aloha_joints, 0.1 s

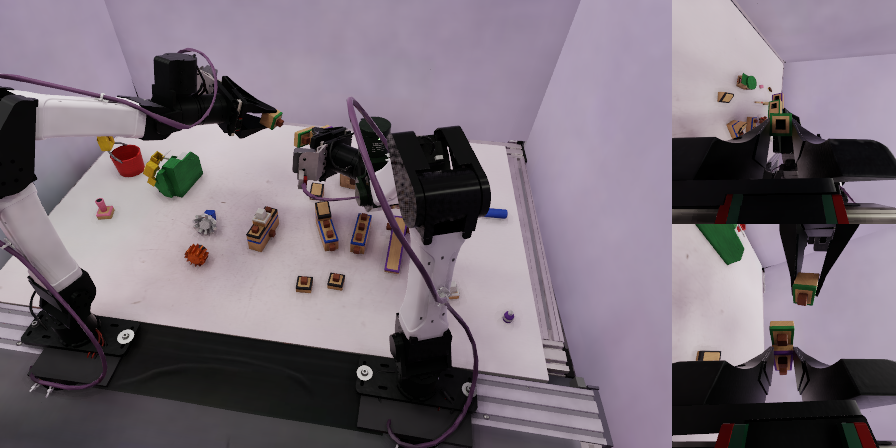R joints 22 99 45 49 -40 -79, 416 -54 196, 47 88 -5, 24 -7 97, 31. L joints -23 93 64 12 18 -73, 421 44 243, 74 -62 -28, 7 -34 94, 31. Camera -346 -219 727, 70 11 -71, 15 -99 0
[-0.401, 1.615, 1.116, 0.204, 0.315, -1.272, 0.33, 0.377, 1.723, 0.790, 0.859, -0.705, -1.375, 0.33]

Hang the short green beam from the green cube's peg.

[-0.401, 1.615, 1.116, 0.204, 0.315, -1.272, 0.21, 0.392, 1.685, 0.789, 0.916, -0.734, -1.380, 0.21]
